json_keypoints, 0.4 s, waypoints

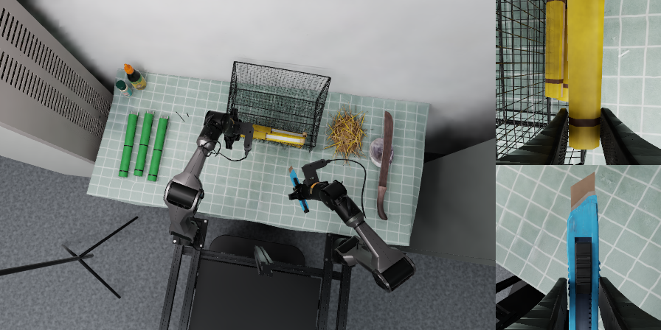R 190 -92 176, 13 31 -94, 44 -87 -22, 24. L 382 150 148, 17 -24 -96, -98 4 -18, 24. Camera 40 73 1308, 19 2 -98, 11 -99 0
{"right": {"points": [174.2, -128.9, 289.3, 180.1, -73.2, 181.0, 199.2, -111.3, 171.2]}, "left": {"points": [361.5, 178.7, 262.5, 360.1, 150.7, 143.8, 403.0, 148.8, 151.8]}}

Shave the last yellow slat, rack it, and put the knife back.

{"right": {"points": [175.3, -130.7, 284.2, 187.3, -86.9, 172.6, 196.0, -104.4, 168.5]}, "left": {"points": [396.7, 175.8, 260.8, 411.9, 150.8, 144.0, 431.3, 149.4, 148.6]}}
